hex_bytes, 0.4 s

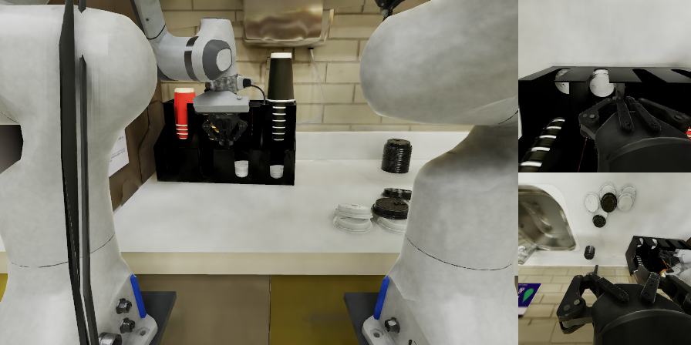R 288 -56 673, -1 87 50, -100 0 -1, 88. L -94 245 897, 3 98 19, -100 1 9, 5. Camera 340, 0 34 94, 100 0 0

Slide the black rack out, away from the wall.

800800800800800800000A9D73A77C8068007C6FFF
